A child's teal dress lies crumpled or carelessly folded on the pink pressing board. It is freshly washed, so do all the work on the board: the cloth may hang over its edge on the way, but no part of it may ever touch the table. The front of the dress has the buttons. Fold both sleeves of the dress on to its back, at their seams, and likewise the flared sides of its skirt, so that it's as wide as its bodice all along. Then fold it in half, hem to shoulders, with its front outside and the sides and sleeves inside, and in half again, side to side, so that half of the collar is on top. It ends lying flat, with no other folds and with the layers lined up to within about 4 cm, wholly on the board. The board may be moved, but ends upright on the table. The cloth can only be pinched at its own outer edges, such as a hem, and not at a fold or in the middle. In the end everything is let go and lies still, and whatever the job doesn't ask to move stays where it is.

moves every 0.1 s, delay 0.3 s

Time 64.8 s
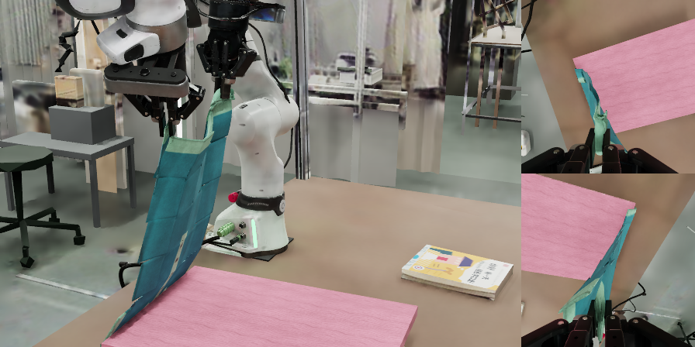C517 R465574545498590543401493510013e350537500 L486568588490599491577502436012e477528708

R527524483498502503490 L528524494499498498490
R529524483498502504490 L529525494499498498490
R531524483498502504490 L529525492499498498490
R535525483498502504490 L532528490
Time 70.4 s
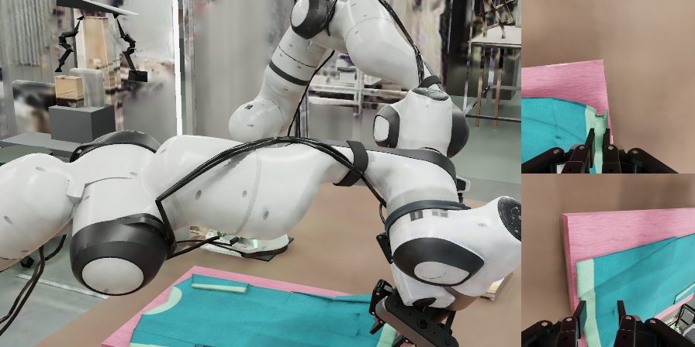C517 R552649512464577552420446524038e460575459 L571651557493599485588499453012e546543674

R507490497 L508518490
R507492498 L508515490
R507493498 L507513491
R507494499 L506512491
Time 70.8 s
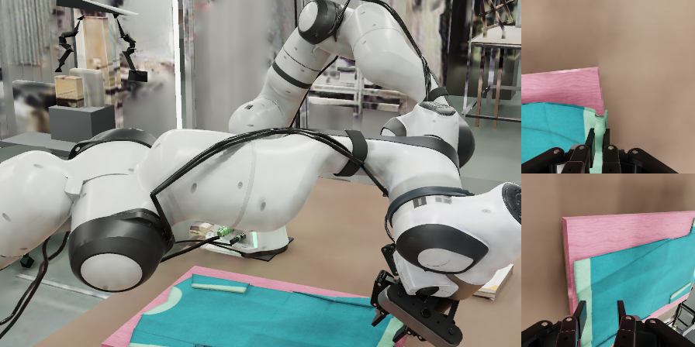C517 R552644510463577552419446524038e459574459 L574657558492599486588501453012e550546673

R507495499 L506511492
R507496499 L506511492
R507496499 L506511492
R507498500 L505509492
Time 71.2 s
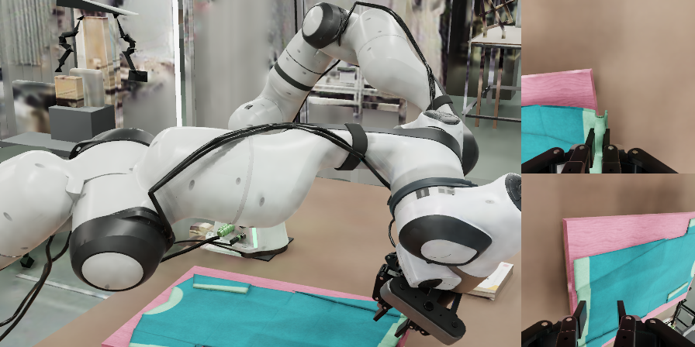C517 R553642509463578551419446524038e459574459 L575661557491599486588501453012e552548671

R507500501 L504507493
R507503502 L503504493
R507504502 L503503494498500499526
R506504502 L503502494498500498526
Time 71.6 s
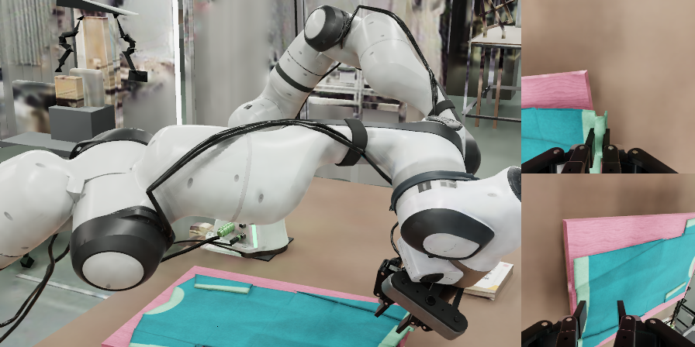C517 R553639508463578551419446524038e460574460 L576663556491599486588501453012e553550671

R506504502 L502502495498500498526
R506504502 L501502496499500499516
R505503502 L500501498
R504501502
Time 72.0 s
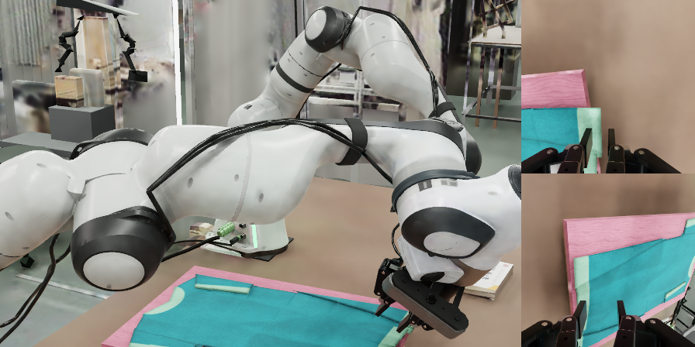C517 R553639508463578551419446524038e460575460 L577664555492599485588500453028e553550670

R502499502
R500497502
R499497501
R498497501
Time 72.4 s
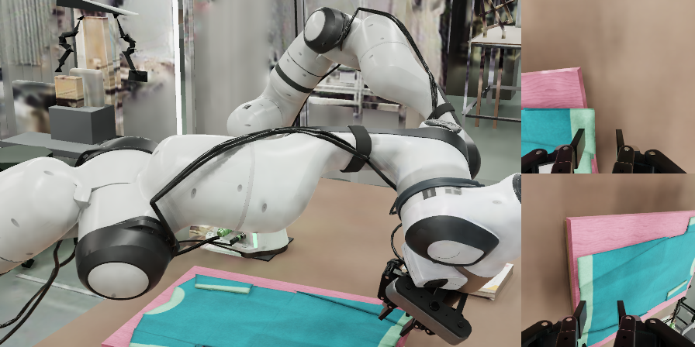C517 R555641508464577552420446524038e461577460 L577664555493599485588499453037e553550669

R498498501
R498498500
R498499499
R498499499
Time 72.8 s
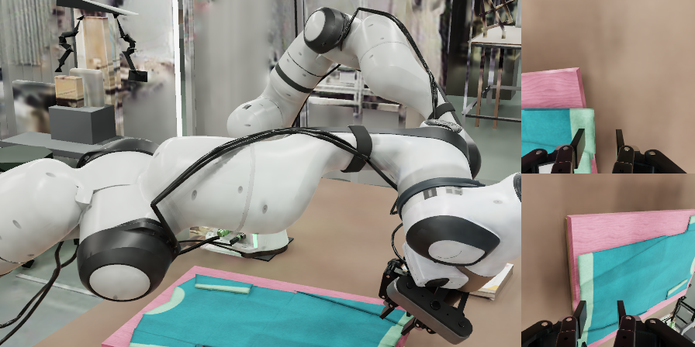C517 R555641509464577553419446524038e461578460 L577664555493599485588499453037e553550669

R498499498
R498499498
R498499498
R498499499
R498500499
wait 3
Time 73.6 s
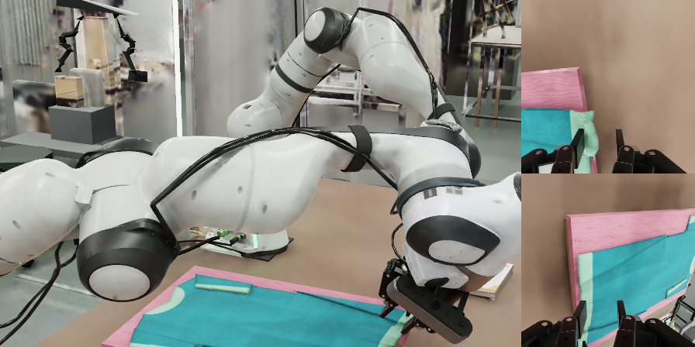C517 R555640509464577553420446524038e461578460 L577664554493599485588499453037e553550669

hold
hold
hold
hold
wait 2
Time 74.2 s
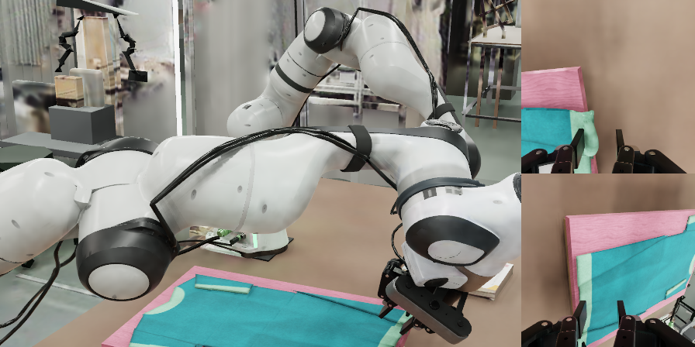C517 R555640509463577553420445524038e461577460 L577664554492599485589500453037e553550669

hold
hold
R498500502500499498500 L500485503500502499500
R493499503499498496500 L501471506500504499500
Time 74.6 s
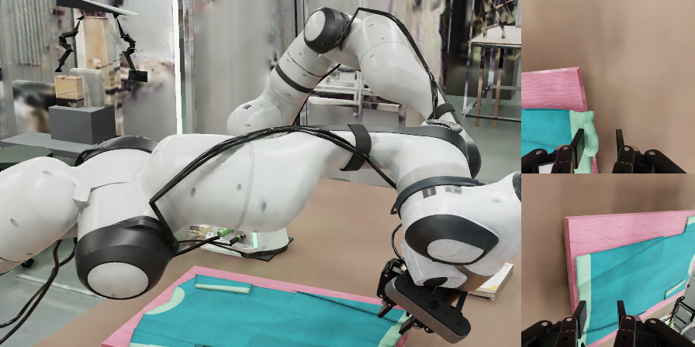C517 R554640509463577552420445524038e460576460 L577664555492599485588500453037e552550669

R481496505499493490500 L501466508499510498500
R469493507499489486500 L501467511500514497500
R456491507497485483500 L499474512500518497500
R447490506496484481500 L497482513500520497500
R443491505495483480500 L496488512500521497500
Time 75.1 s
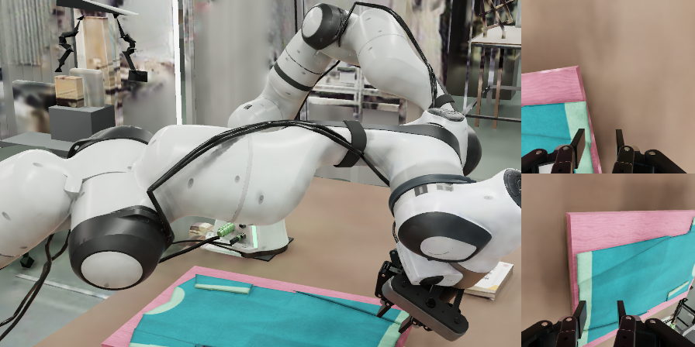C517 R554640510466579552416450522038e458571459 L578658555493598483585498448037e551548671

R442492504495483480500 L495490513500522497500
R443493504495483480500 L496490513500522497500
R446493505495483480500 L496489513499522496500
R449493505495482480500 L497489514499522496500
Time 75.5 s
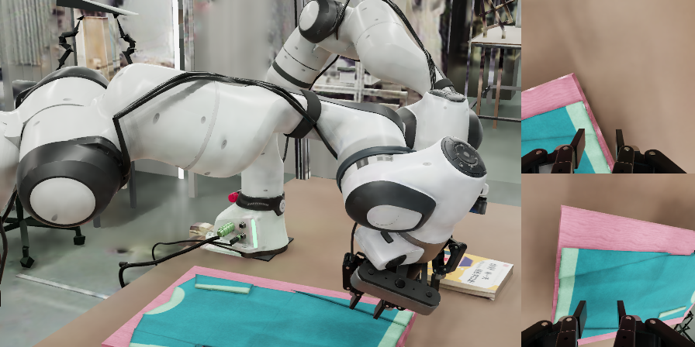C517 R542637514474586545406468508038e444551457 L578651557493598484572494431037e550545675

R452491506494482480500 L497489514500522495500
R455490506494482480500 L498489515500522495500
R457489507493482479500 L498489514500522495500
R459489507492482479500 L499490514500522495500
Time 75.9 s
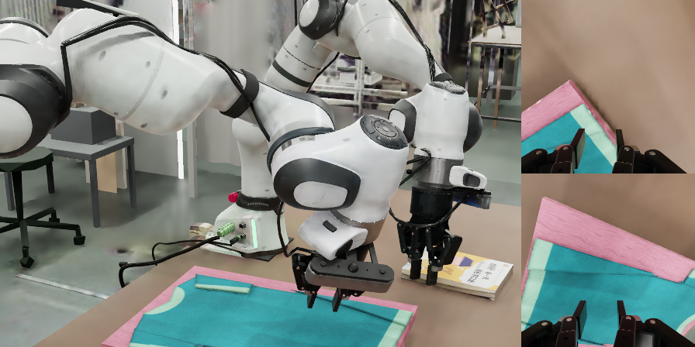C517 R525638517483592536402485490038e426536462 L578647558492598483554490416037e550544677

R460488507491481479500 L499491514500522495500
R461488508491481479500 L499492514500522495500
R462487510490480479500 L500493513500522495500
R463487514490480479500 L500493513500522494500
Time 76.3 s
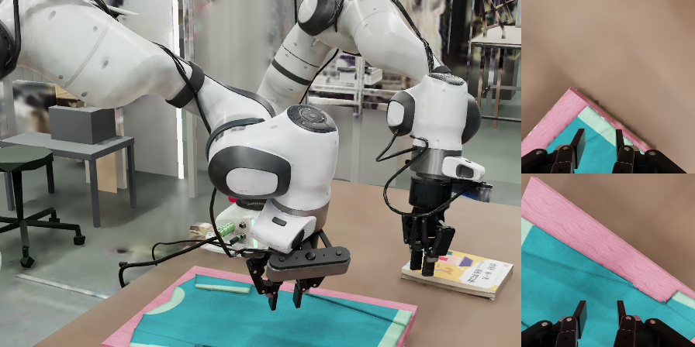C517 R510639519492596528404501471038e408527475 L578644561491598483532487406037e550542680

R463487517490479479500 L501494513499522494500e492491509
R463488520490478480500 L501494514499522494500
R463488521490478481500 L501494514500522494500
R464489522490478481500 L500494513500522494500
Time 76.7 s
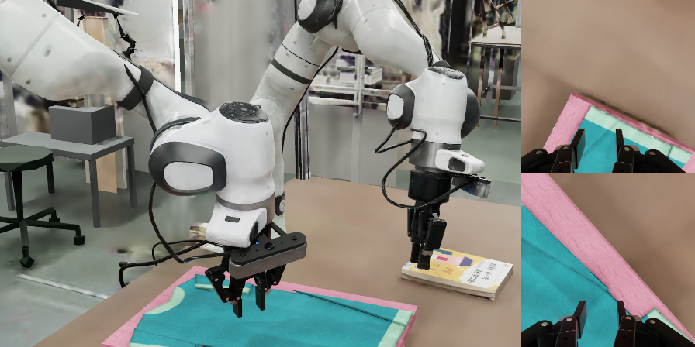C517 R496642520503598518413511452038e387525489 L577641562490598484509484402037e549541683

R464490524490477482500 L500494513500522495500
R476486522494483486500 L500496511500515496500
R475488525494483487500 L501497511500515495500
R474490527493481487500 L502498511500516495500
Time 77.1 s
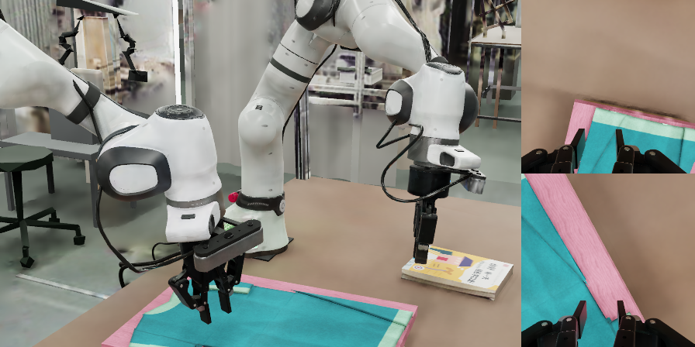C517 R482646521515599507426515434038e368529496 L577640565491598484485483403037e549540685

R481489528496484489500 L502498510500513495500
R475492531494482489500 L503498511500514495500
R470493532492480489500 L503497511500517494500
R476491532495483490500 L503498510500513494500
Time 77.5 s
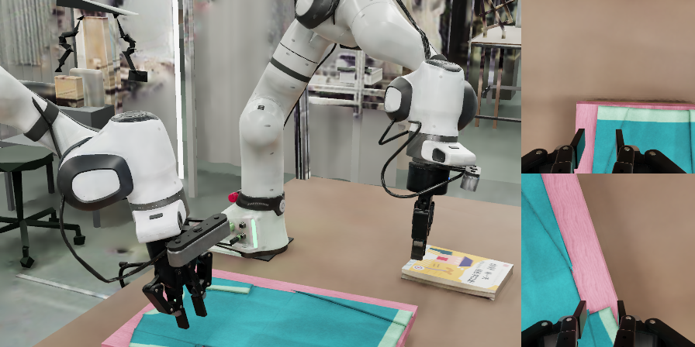C517 R473648522524597499438514423038e354534496 L577639566490598484469481407037e549539686

R474492532494483490500 L504498510500514494500
R475491531494484490500 L505498510501513493500
R475493533494484491500e459526485 L506498510501514493500
R481490532497488493500 L506498509501510494500
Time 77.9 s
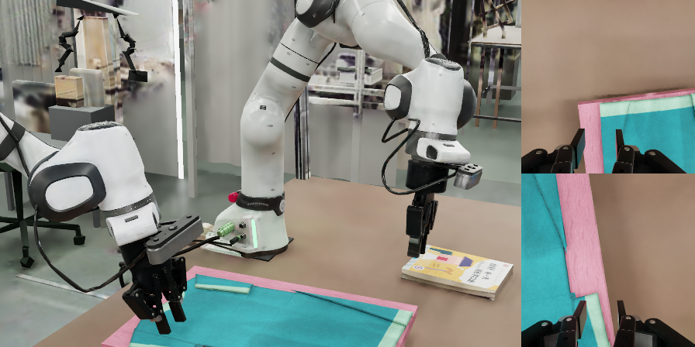C517 R465652523531595492451509414038e344538494 L576638568489598484455480413037e549539688

R483489532498489494500 L506499508501508494500
R484489532499490495500 L506499507501507494500e494495503
R482490534500490496500 L506499507501507494500
R482491535500491496500 L507499507501507494500
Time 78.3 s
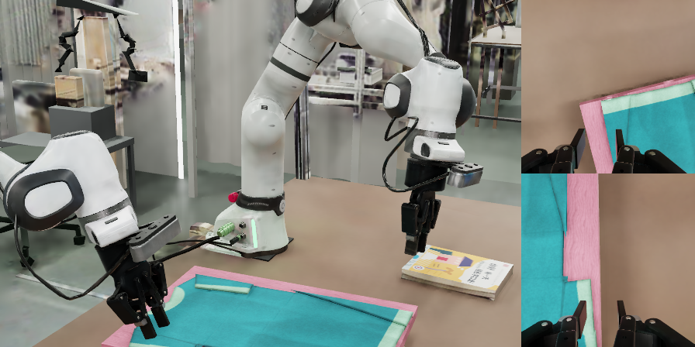C517 R459654524538592487461503408038e335543492 L576638569488598484444480419037e549538689

R482491535501491496500e478516486 L507499507501506494500
R483491534501492497500 L507499507501505494500
R483491533501492497500 L506499507501504494500
R483491533501492497500 L506498507501504495500
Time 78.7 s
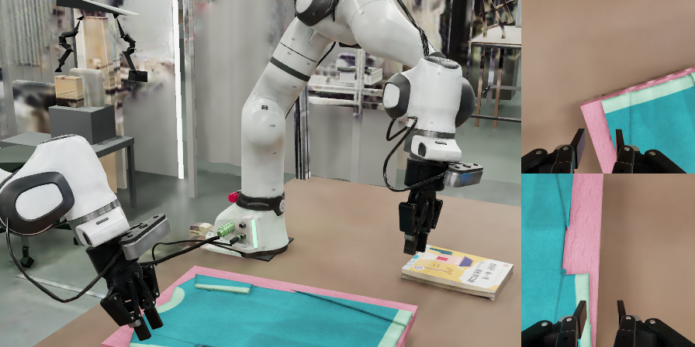C517 R456655524541590485466500406038e331547491 L576638569489598484438481424037e549538690

R483490534502493498500 L506498506501504495500
R484490534503494499500 L506498506501503495500
R486489533504494499500 L506499505501502495500
R487489533504495500500e488510489 L506499505501501495500
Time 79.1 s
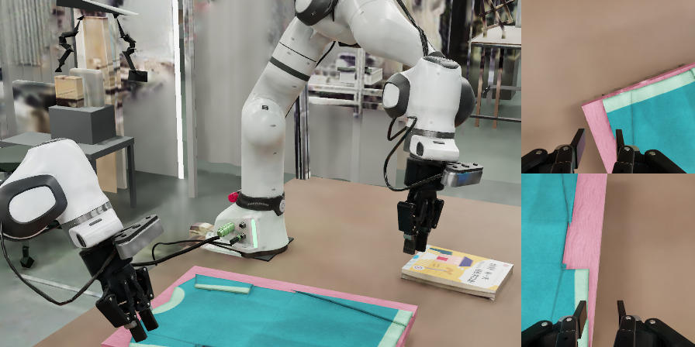C517 R454656524544588483470497405038e328549490 L576638570489598484435481426037e548538690

R487490533504495500500e489509490 L506499505501500495500
R488490533504495500500 L506499504501500496500
R489490530503495500500 L504499503501499497500
R493492523502496500500 L502499501
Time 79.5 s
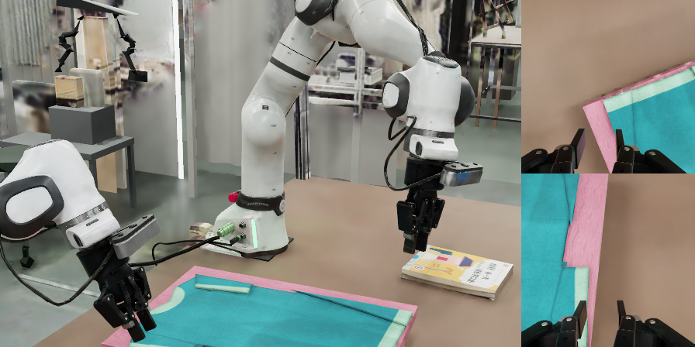C517 R454656525545588483470497405038e327550489 L576638570490598485433482428037e548538690

R497495513
R500498504
R502501499
R502502498
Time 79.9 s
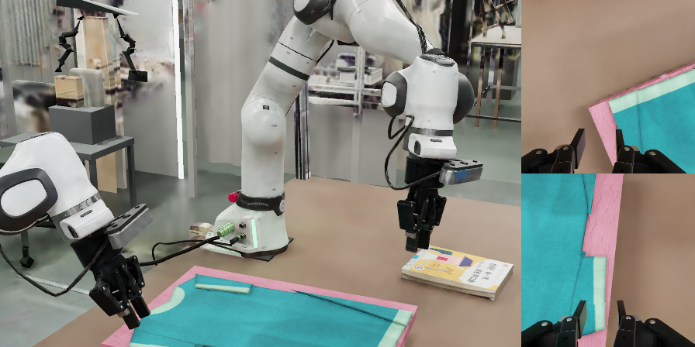C517 R450654532546588488474500403038e324552487 L577637571492599486432484428037e548537691

R502502498
R502502498
R502502498
R501502499
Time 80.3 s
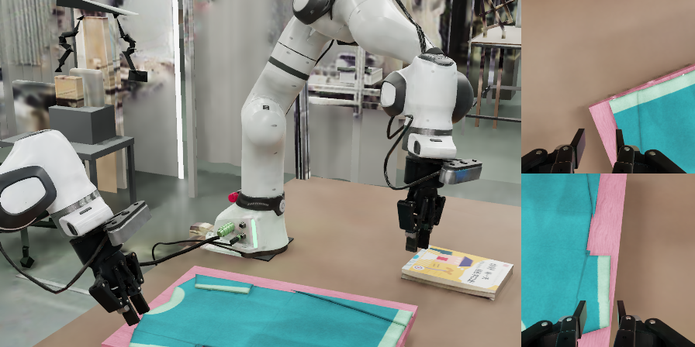C517 R450653533546588488475500403038e324553486 L577637571493599486433485427037e547537691

hold
hold
R499502501
R499502501
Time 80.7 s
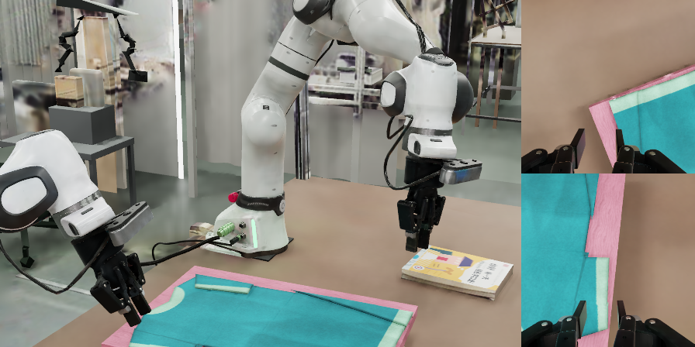C517 R451653533546588488474500403038e324553487 L577637572493599486433485427037e547537691

R499502501
R499502501
R499502501
R499502501
R499502501
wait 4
R501499501
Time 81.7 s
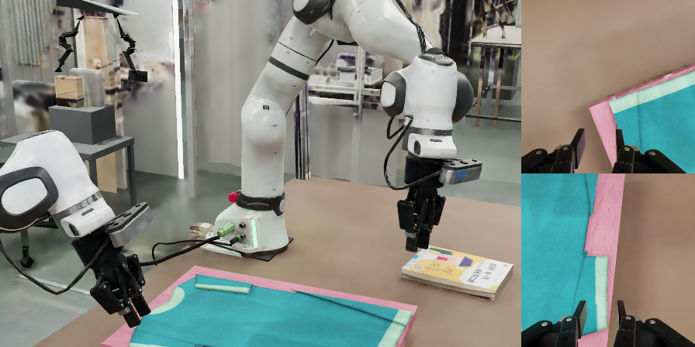C517 R450654532546588487474499403038e324552487 L577637572493599486433485427037e547537691

R501499501
hold
hold
hold
hold
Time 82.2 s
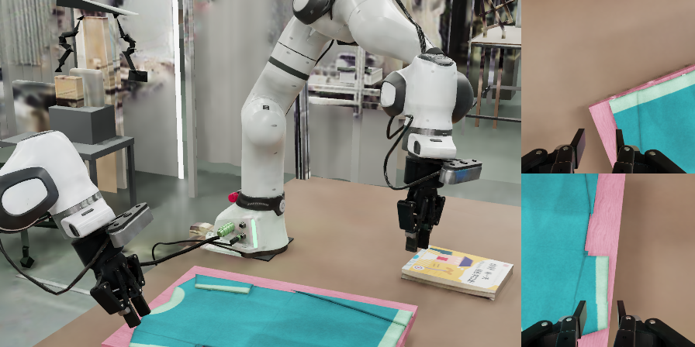C517 R451654533546588488475500403038e325552487 L577637571493599486433485427037e547537691

R508510497500501500500
R516521495500502501500
R521530492500503501500
R523536490500503502500
R517535493501503503500
R510531498501502504500
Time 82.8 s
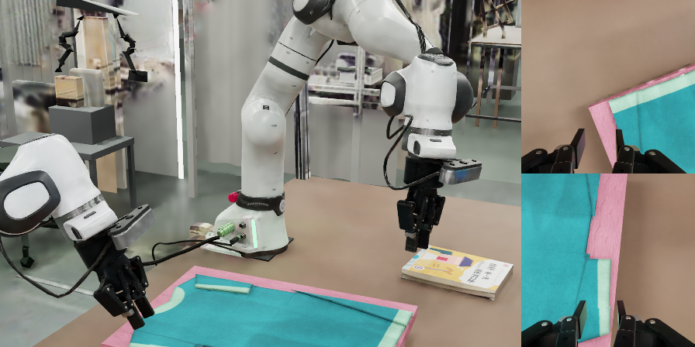C517 R453656532547587488474500403038e327550490 L577637571493599486433485427037e547537691

R504520503501501503500e526490520
R500511505e512497511
R500503504
R498502501
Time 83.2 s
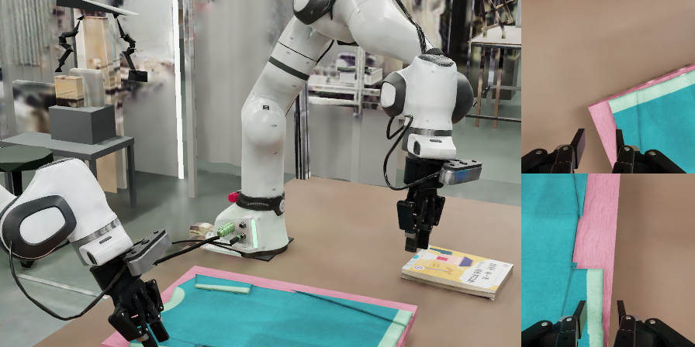C517 R459665529546588486471500404038e339544501 L577638571493599486433485427037e547537691

R498502500499499501462
R498502499499499501462
R498503499499499501463
R497504496498500501480
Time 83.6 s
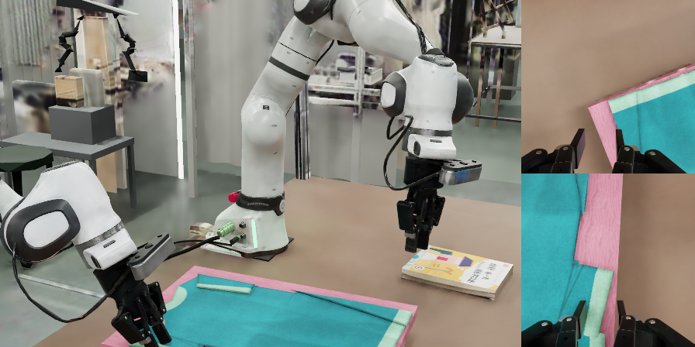C517 R459666530545588487471501404038e342543503 L577638571493599486433484427037e548537691

R496504496498500501488
R497504496499500501488
R497504496499500501488
R497504496
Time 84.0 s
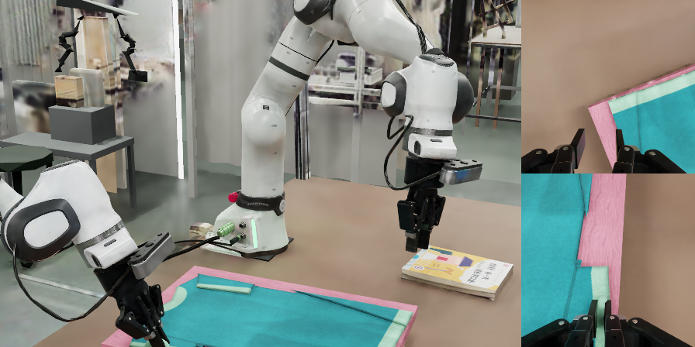C517 R460666531545588488472502404012e342543504 L577637571493599486433484427037e548537691

R497504496
R497504496
R497504496
R497499497491500504490
R497494497484500508490
R497491498477501511490
R498487498473501511490
R499485499472501510490
R503483498472501508490
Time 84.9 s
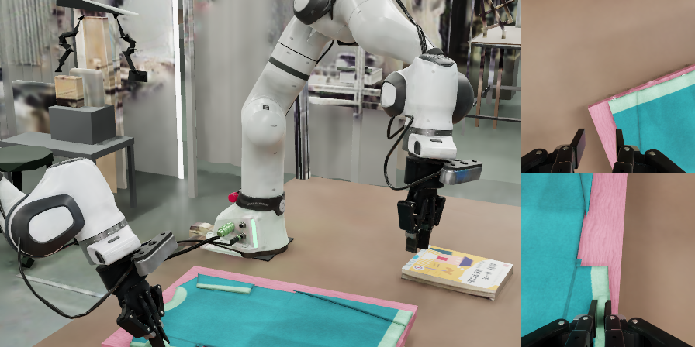C517 R459666531542589483473494404012e342545506 L577637571493599486433484427037e548537691

R507481495471502507490
R511480494471502506490
R513478495471502505490
R514477496471501504490
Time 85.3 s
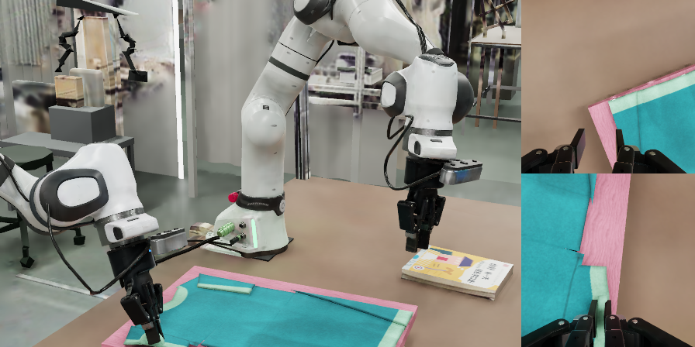C517 R456664533529588462478467408012e342550514 L577637571493599486433484427037e548537691

R514477497470501504490
R515477497469500504490
R516477498469499504490
R517477498469499505490
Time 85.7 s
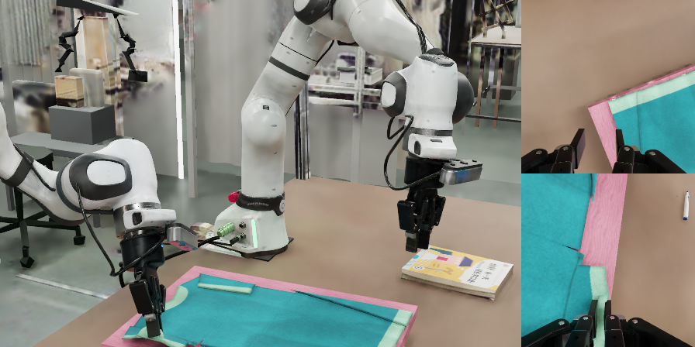C517 R456662534519579442484444419012e349553523 L577637571493599486433484427037e548537691

R518478498468498505490
R518479499468498505490
R518481500468497505490
R518482501468497505490
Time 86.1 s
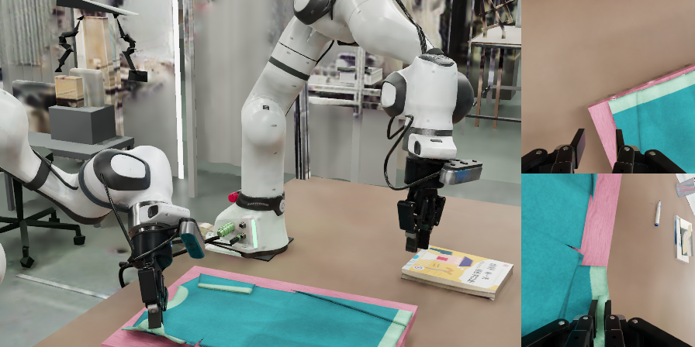C517 R456659535512564424492425435012e357559533 L577637571493599486433484427037e548537691

R519482504471498504490
R520482506473499503490
R522482511479501501490
R522482514484503499490
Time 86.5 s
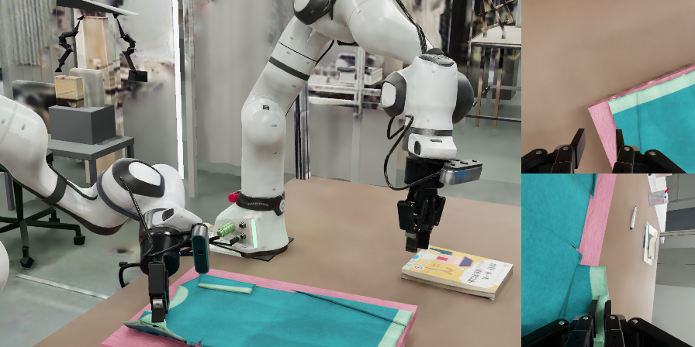C517 R457657536507545411502411455012e364569542 L577637571493599486433484427037e548537691

R523483517489504497490
R523484518491505496490
R521487518494506494490
R519492517496506493490
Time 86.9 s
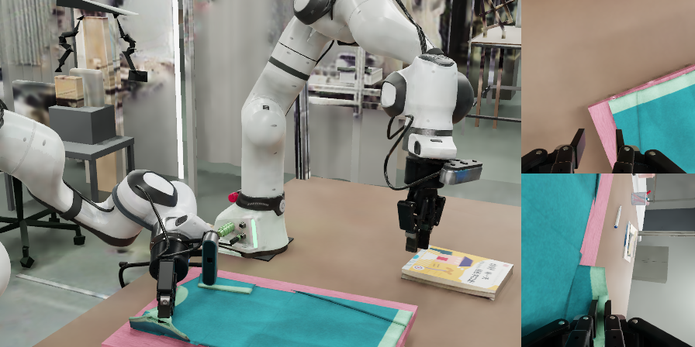C517 R460657540503531405507405469012e372579548 L577637571493599486433484427037e548537691

R517498516501507489490
R514502514505508486490
R510499509504506486490
R509498506506506485490
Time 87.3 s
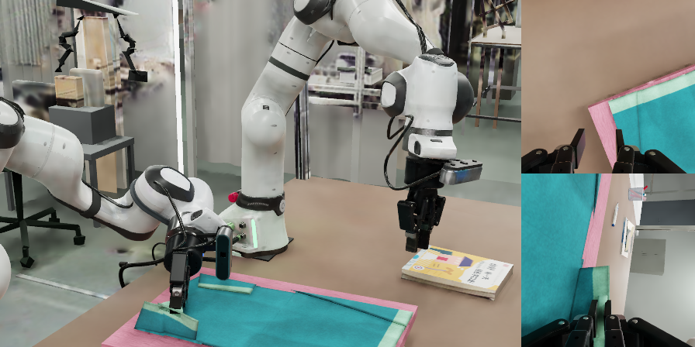C517 R464656545498531405505405469012e380584550 L577637571493599486433484427037e548537691

R509498505507505484490
R509498504508505483490
R507498502509505483490
R505498499510505483490
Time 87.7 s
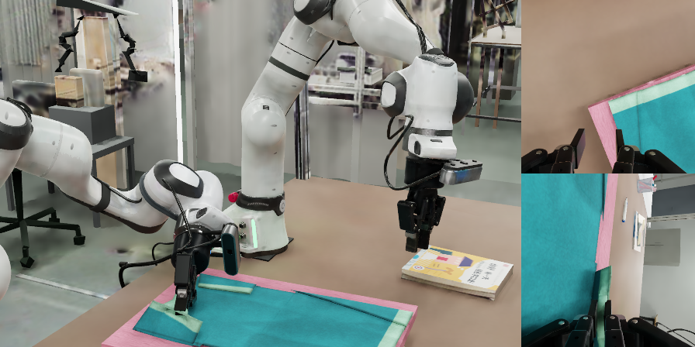C517 R466659549494539408496408461012e383584550 L577637571493599486433484427037e548537691

R503498497510505483490
R501495494507504486490
R499492492504503489490
R498491491502503492490
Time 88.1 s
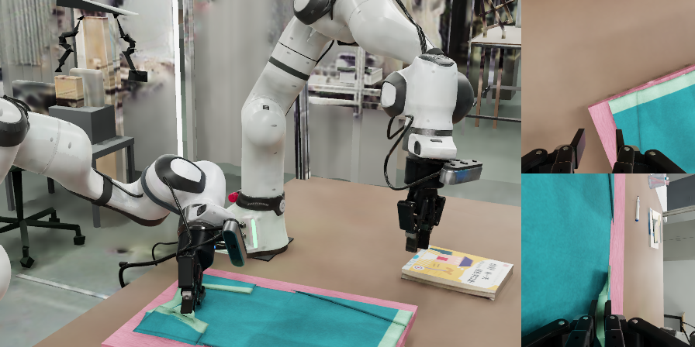C517 R468662552496550414485414451012e382583550 L577637571493599486433484427037e548537691

R499491491501503493526
R500491491500503494526
R501490492500502494526
R500491493500502495515
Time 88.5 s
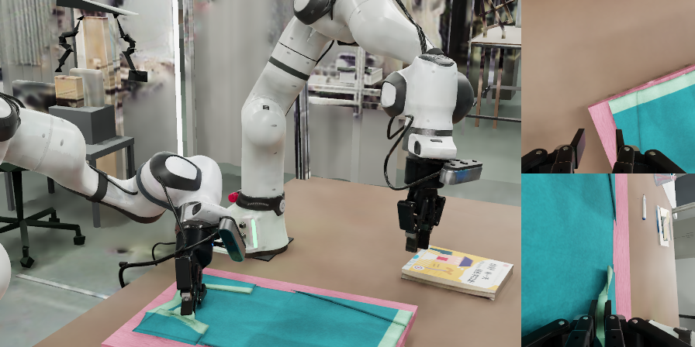C517 R468663553497555416480418447012e378581549 L577637571493599486433484427037e548537691

R499495496500501497500
R498498498
hold
hold
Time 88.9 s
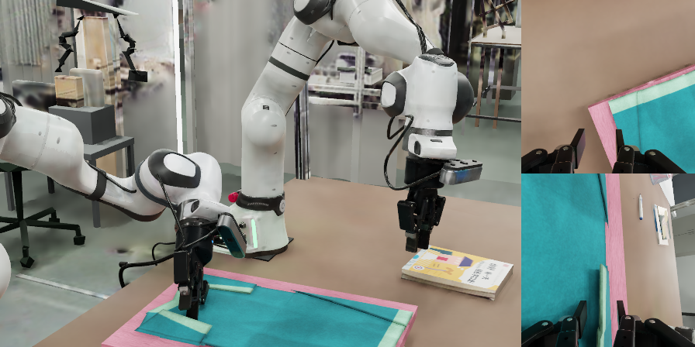C517 R469661551498555417475419447038e377580549 L577637571493599486433484427037e548537691

R502499500
R502499500
R502499500
R502500500
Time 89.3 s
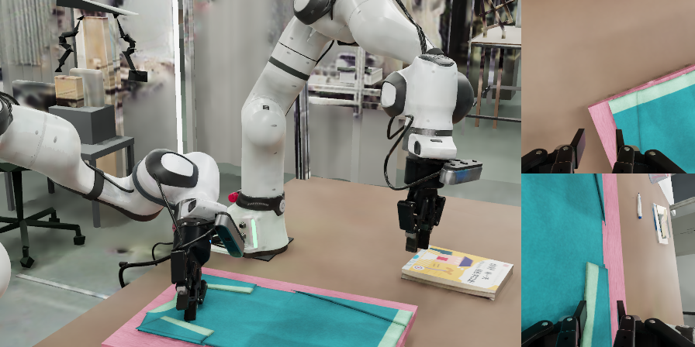C517 R468660550498555417474419447038e376580549 L577637571493599486433484427037e548537691

R502500500
R502500500
R502500500
R502500500
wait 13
R505490507501498501500 L500501500500502500500
R510479515503497503500 L500501499500504499500
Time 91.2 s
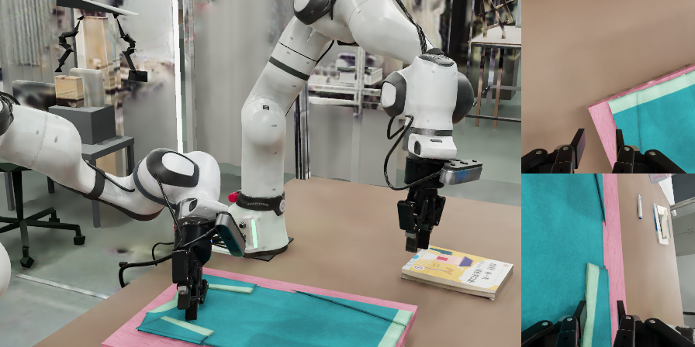C517 R468660551498556417474419447038e376580549 L577637571493599486433484427037e548537691

R521473509507494507500 L499501497499509498500
R529469499511492511500 L497501495499514498500
R534470487514490514500 L496501494499516498500
R537474480517489515500 L495501493499518498500
R525482481514492512500 L496500494499514499500
